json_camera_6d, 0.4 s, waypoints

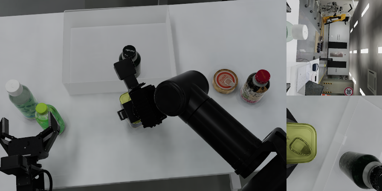R -25 38 993, -16 7 98, 89 -41 18, 61. L -288 38 867, -13 -94 32, 99 -13 2, 107. Camera 992, 0 -40 -92
{"right": {"position": [-0.025, 0.038, 0.993], "rotation": [-0.417, -0.909, -0.005, 0.894, -0.411, 0.178], "gripper": 0.061}, "left": {"position": [-0.288, 0.038, 0.867], "rotation": [-0.021, -0.321, -0.947, 0.991, -0.131, 0.023], "gripper": 0.107}}

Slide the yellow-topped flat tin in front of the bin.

{"right": {"position": [-0.025, 0.036, 0.991], "rotation": [-0.423, -0.906, -0.012, 0.889, -0.418, 0.185], "gripper": 0.044}, "left": {"position": [-0.288, 0.038, 0.867], "rotation": [-0.021, -0.321, -0.947, 0.991, -0.131, 0.023], "gripper": 0.107}}
